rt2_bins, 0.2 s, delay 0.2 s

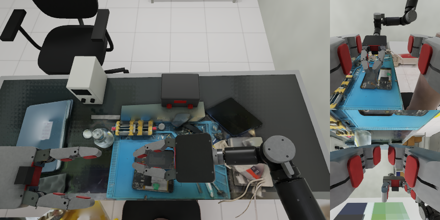R 358 64 95, 0 95 -31, -100 1 3, 23. L 298 146 244, 0 -100 -6, -100 0 -3, 105. Base. Camera 279 -53 732, 39 2 -92, 0 -100 -2

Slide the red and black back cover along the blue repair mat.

0 128 128 120 128 128 128 199 128 128 120 128 128 128 1 128 128 128
